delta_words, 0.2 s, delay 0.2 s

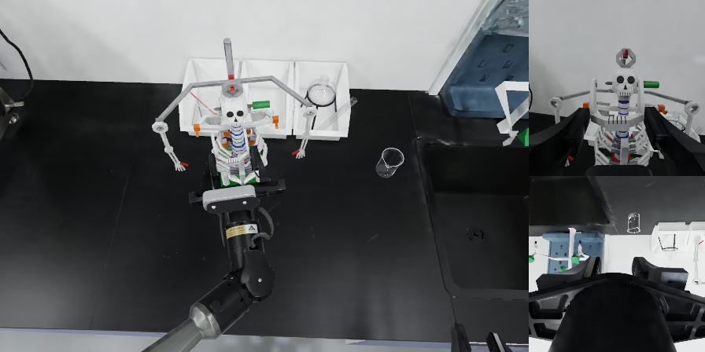R 320 571 28, 18 50 85, -98 3 19, 33. L -55 522 317, -15 -13 98, 99 -2 15, 59. Camera 839, 0 88 47, 100 0 0

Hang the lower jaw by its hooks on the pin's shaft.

R right 0 tipaway 0 open 1 L right 10 down 1 away 20 tipaway 2 cw 1 tipleft 3 close 41
